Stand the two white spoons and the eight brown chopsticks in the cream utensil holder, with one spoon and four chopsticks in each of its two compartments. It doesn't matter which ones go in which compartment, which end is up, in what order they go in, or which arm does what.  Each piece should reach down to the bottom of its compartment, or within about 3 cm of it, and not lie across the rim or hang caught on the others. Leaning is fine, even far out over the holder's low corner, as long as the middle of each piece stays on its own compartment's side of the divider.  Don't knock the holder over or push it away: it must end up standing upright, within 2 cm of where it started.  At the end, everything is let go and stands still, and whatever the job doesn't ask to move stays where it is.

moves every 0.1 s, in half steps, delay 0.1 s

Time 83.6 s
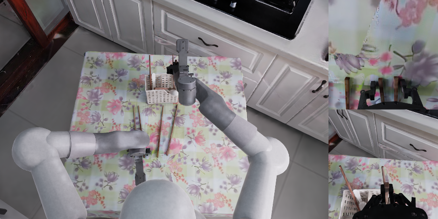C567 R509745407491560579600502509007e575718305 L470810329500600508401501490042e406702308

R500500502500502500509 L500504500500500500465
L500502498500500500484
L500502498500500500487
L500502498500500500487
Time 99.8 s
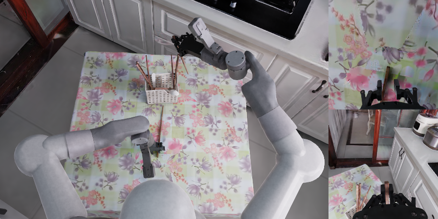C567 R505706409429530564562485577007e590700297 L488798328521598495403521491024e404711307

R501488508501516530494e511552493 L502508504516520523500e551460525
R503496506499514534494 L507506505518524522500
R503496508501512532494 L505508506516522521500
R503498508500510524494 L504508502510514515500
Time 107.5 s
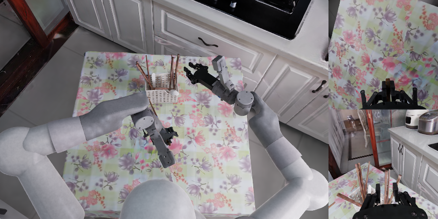C567 R521736399430516570571505570024e604722281 L500749326536593493414530459007e405677301

R515496486498498496500 L505442534495482488495
R521496488498498496500 L508432541495480486495
R515496492 L505454528497486490495e501480490
R515498492498500496500 L503456534497486490495e503478490
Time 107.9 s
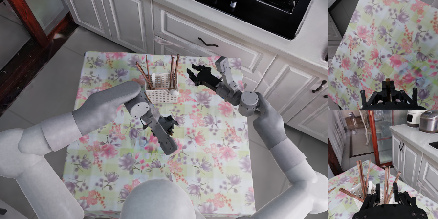C567 R523736396429518568570504571024e606720279 L502738332544590493422534448007e404676299

R517498488 L501448546495482490495
R521496486498498496500e510502483 L503442552493478487495
R513498491 L503462532495486490495
R515498490 L499466534495484490495
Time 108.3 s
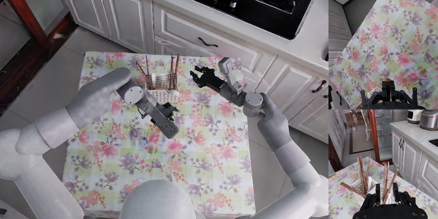C567 R526736394429521567569504572024e608720277 L502729340551586495432537437007e404673298

R521500486498498496500 L499456548492478485495
R521498488 L499460546495480486495e499490494
R521496488500498496500 L495464549492476485495e497492494
R523498484498496496500 L494458557492470483495
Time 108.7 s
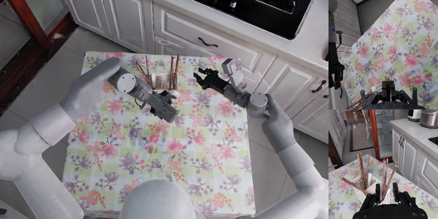C567 R530736391429523566568503573024e609719274 L502722348559581499445539426007e404673298

R527498485495498494500 L490458565492466481495
R524498484497498494500 L492462563492468479495
R523498484497496494500 L490464563492468479495
R523500486495496494500 L488466565490468479495
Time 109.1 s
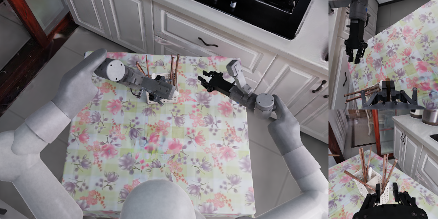C567 R534736388428527563566503575024e611717271 L501714360569572509469540414007e403674297

R521498490497498494500 L487468568492466479495
R521500492497498494500 L487472568492466479495
R515500490497498494500 L484474566492468479495
R515498492497498494500 L483476568494468480495
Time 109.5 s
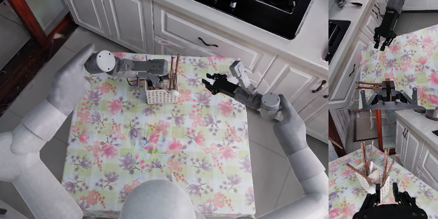C567 R538736385427532561565502576024e612715269 L499708374575562522497536407007e401677298

R513498493495496494500 L482478566494466480495
R514498495495498494500 L484480564494466479495e491532509
R514498497497498494500 L482484560494468479495e489538509
R512498495497498494500 L483488556494468477495
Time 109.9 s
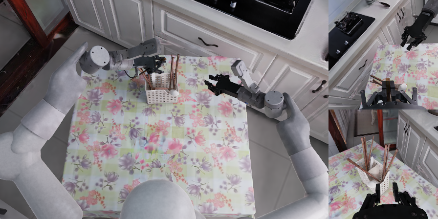C567 R540736384427537558563501578024e613714269 L496704387576552538524531408007e400681299

R512498497498498496500 L483490552496468476495
R510498495498496496500 L484496546498470478495
R510500497497498494500 L486498540498470478495
R508498499497498494500 L489500533498470478495
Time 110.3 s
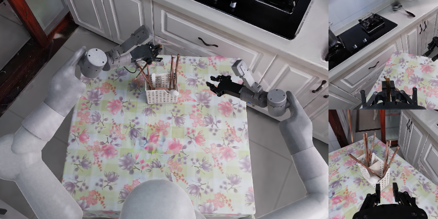C567 R542737382427540555561501579024e613713269 L493702398573541555550522416007e397687300

R504498500 L494500517499484486495
R504498500498498496500 L495502511500484484495
R504500498496498496500 L492496519502474478495
R504496500 L495504511501486486495
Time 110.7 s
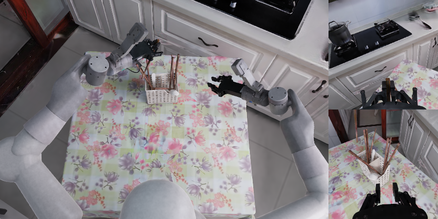C567 R543737382428544553559500580024e613712269 L491702403568531567566514426007e395693300

R504498500498498496500 L497500508504488481495e490536499
R506500497497498494500 L491496515507480473495
L495508507502488482495
R502498498498498498500 L496506504504494481495
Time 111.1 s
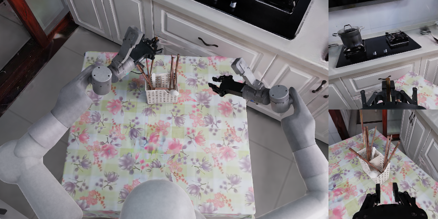C567 R543737381428546552558500581024e613711270 L490702405563520575575506435007e393700300

R504500498498496496500 L493496509512494475495
R506498499 L493508509508498481495
R504498500 L493510509503500490495
R504500498498500498500 L493504509
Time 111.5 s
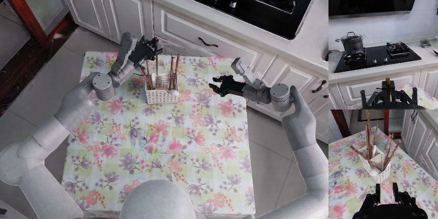C567 R544737381428548550557500582024e612711271 L490703406564507577577500436007e393705300

R506500497 L493502509
R504498500 L497498506
R504498502
R504498502
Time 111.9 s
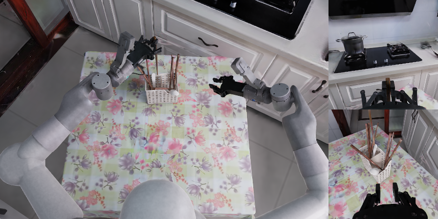C567 R544737380428549549557500582024e612711270 L489704408563506577577499437007e393706300

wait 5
L500524500
L500550500
L500572498
L500576498
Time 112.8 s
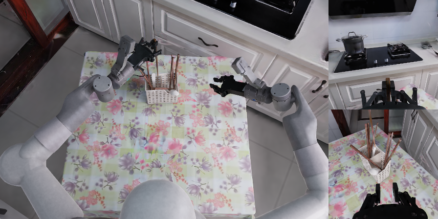C567 R544736380428549549557500582024e612710270 L489709408563505577577499437007e393708300

L498574498
L498572500498500498495e502540498
L498566500e504542498
L500564500
